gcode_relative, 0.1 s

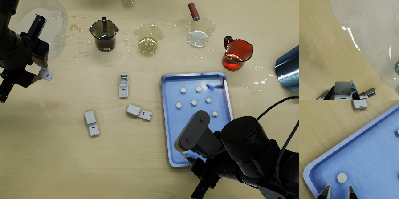R 179 -102 21, 34 52 -78, 82 -57 -2, 20. L 330 200 82, 14 -22 -97, 89 -39 22, 18. Camera 2 12 711, 40 -4 -92, 0 -100 4

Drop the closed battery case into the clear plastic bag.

T1 G91 G1 X-0.3 Y-0.3 Z-0.4 A0.0 B0.0 C0.0 S20.0
T2 G91 G1 X5.3 Y5.1 Z1.0 A0.2 B-0.9 C0.5 S3.0
